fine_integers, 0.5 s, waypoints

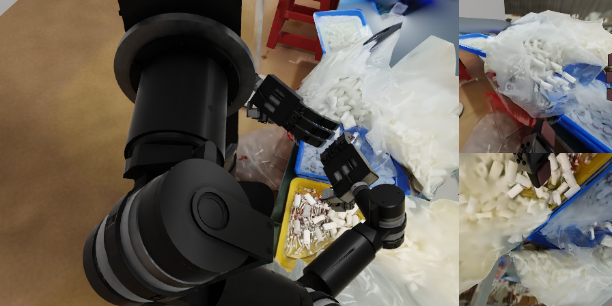R 479 -38 147, -29 20 -93, 56 83 1, 117, tips -37 84 167, 69 211 227, 66 238 202, 65 258 170. L 319 237 134, 13 -37 -92, -99 4 -16, 117, tips -34 -91 164, 54 -218 212, 49 -244 186, 48 -262 153. Base. Camera 130 -630 1154, -2 58 -82, 100 3 0
47908,-3781,14728,-8141,-26677,-1585,11700,-3715,8438,16717,6935,21066,22711,6583,23845,20239,6486,25758,17004,31935,23735,13374,19990,-21448,5475,11720,-3353,-9109,16417,5391,-21787,21172,4894,-24432,18631,4759,-26172,15333,0,0,0

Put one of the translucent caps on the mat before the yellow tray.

48011,-3872,13363,-8149,-26685,-1587,11700,-3729,8446,16692,6888,21058,22705,6580,23847,20240,6452,25751,17001,31920,23734,11989,19986,-21465,5472,11736,-3432,-9079,16407,5420,-21813,21191,4836,-24431,18638,4780,-26200,15350,-13,2,-3
